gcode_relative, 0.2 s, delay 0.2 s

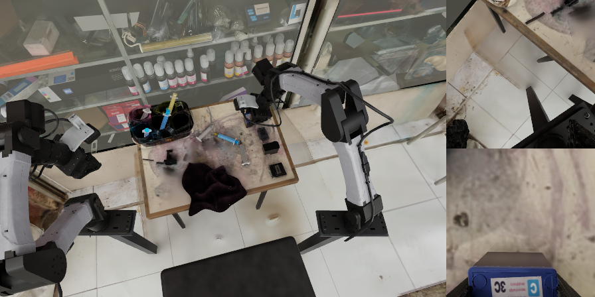R 386 -91 25, -9 41 -91, 98 20 0, 43. L 130 383 197, 31 -22 -93, -59 -81 0, 70. Camera -182 1 837, 48 1 -88, 0 -100 -1

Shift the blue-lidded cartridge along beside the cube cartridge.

T1 G91 G1 X6.5 Y1.1 Z28.7 A0.8 B-0.6 C-8.4 S36.4
T2 G91 G1 X0.0 Y0.0 Z0.0 A0.0 B0.0 C0.0 S69.9
